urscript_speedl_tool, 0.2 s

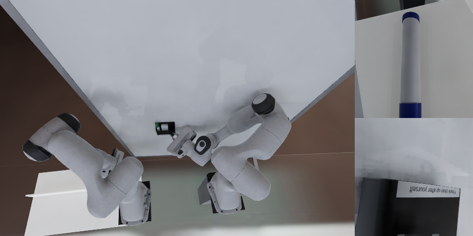R -52 1124 458, -74 9 67, -66 13 -74, 0. L -404 1261 271, 32 94 -9, -18 -3 -98, 44. Camera 1289, -2 89 46, 100 2 0

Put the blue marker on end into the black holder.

speedl(in_tool([0.000, 0.000, 0.000, 0.00, 0.00, 0.00]), a=5) # right
rq_move(255) # right
speedl(in_tool([-0.001, 0.001, -0.001, 0.00, 0.00, 0.00]), a=5) # left
rq_move(106) # left
